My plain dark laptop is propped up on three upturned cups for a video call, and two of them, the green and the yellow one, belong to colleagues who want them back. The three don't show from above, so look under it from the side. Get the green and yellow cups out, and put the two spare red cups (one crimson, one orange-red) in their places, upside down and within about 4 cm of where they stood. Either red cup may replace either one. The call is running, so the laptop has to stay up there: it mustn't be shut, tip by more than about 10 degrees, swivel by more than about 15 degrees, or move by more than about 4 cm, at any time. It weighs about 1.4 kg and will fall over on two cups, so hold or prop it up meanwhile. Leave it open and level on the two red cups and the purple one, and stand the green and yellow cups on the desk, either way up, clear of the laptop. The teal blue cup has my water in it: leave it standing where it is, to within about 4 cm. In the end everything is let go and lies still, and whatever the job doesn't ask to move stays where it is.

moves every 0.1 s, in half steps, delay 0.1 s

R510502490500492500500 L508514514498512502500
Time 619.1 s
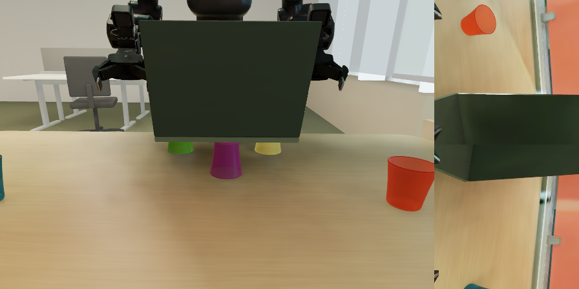C518 R445522410511557419401498485108e431461536 L559520408488554417401501515108e573462536

R517504480502486500500 L515528528496524504500
R531508463502476500500e427530448 L532562557496542504500e602460493
R545510449502466500500e412538426 L538582577494558506500e615466477
R546516443502458502500 L538594585496566502500
R546520443502458502500 L524588577494566506500
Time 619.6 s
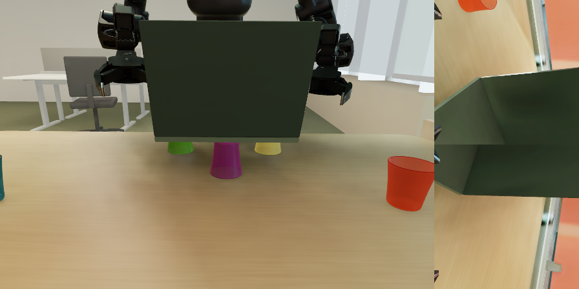C518 R452524403528559424406499465108e419467526 L562530419454547424414498551108e589458532

R545526445502458502500 L508578566492566508500
R545530445502460502500 L496580564492566506500
R539534447502464502500 L474578559490562506500
R535534449500466500500 L457576553492558508500
R523524461500476500500 L461552535496540506500
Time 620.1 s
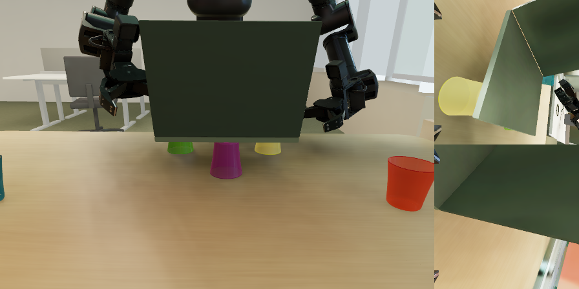C518 R464532391552561441425500434108e408475504 L559549439415537462459499591108e599469513

R513516476500486502500 L474534515496524502500
R508506488500494502500 L488514506498512502500
R502502496 L496506498
hold
hold
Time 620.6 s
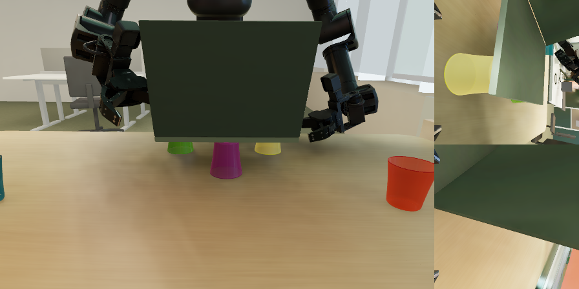C518 R466535387557562446431500428108e406477495 L555555442409534475474500597108e596476502

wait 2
R502506500 L490502498
R502512500 L482506494
R500522498 L466512489
R500530498 L454514483
R500530500 L449512481
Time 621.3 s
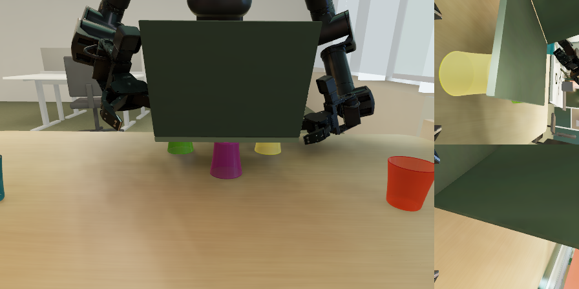C518 R466538387557562446431500427108e407477494 L550557441409534476474499597108e594478501

R500528500 L451508481
R498520500 L454506483
R496514500 L456502485
R498508500 L460500487
R500508500 L464498489
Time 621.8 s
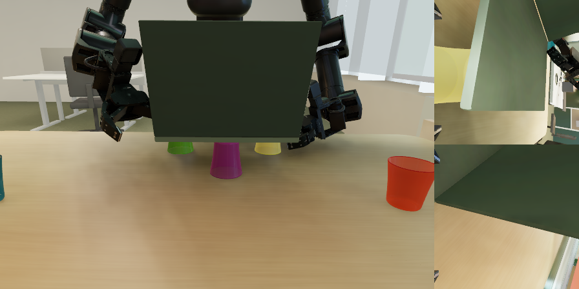C518 R465543387557562446431500427108e408478494 L538559438409534476474499597108e589480501

R500510502 L474498493
R500510502 L482500494
R498508502 L492500498
R498508504 L496500498
R498508504
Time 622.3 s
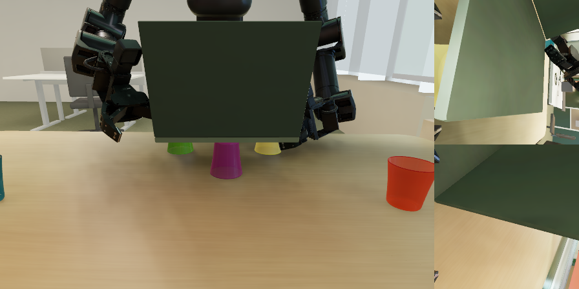C518 R466543386557561446431500427109e408478493 L533559436409534476474500597108e587481501

R498508504
R498508504
R498508504
R498508504
R498508504
R498510504
R498510504
R498514504
R496516506
R496516506
R498514506
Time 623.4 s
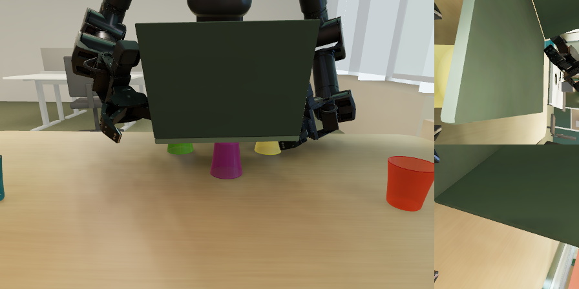C518 R466544386558561445431500427109e408478493 L533559436409534476474500597108e587481501

R498514506
R498512506
R498512506
R498512506
R498512506
R498510506
R498510506
R498510506
R498510506 L500500500500500500460
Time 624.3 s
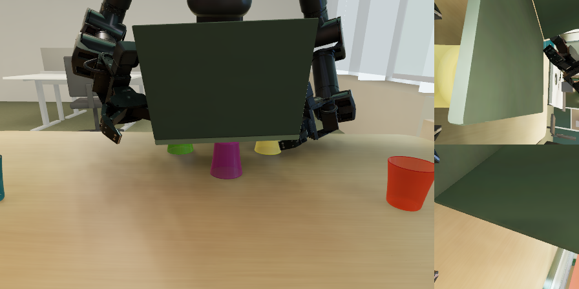C518 R465544386558561445431500427109e408478493 L533559436409534476474500597108e587481501

R498510506 L500498500500500500460
R498510506 L500498500500500500460
R498510506 L500498500500500500469
R498510506 L506498502500500500478
R498510506 L510496504500500500479
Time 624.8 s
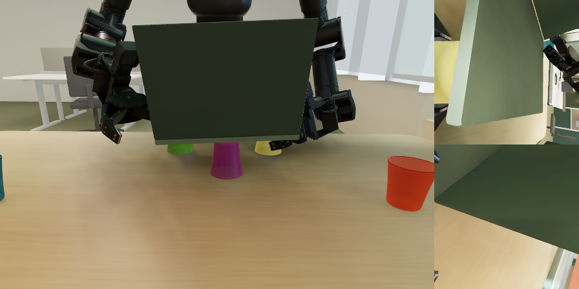C518 R465544386558561445431500427109e408478493 L533559436409534476474500597071e588481501

R498510506 L530496507500500500479
R498510506 L546494513
R498510506 L569498518
R498510506 L583500524
R498510506 L592490494500492498490
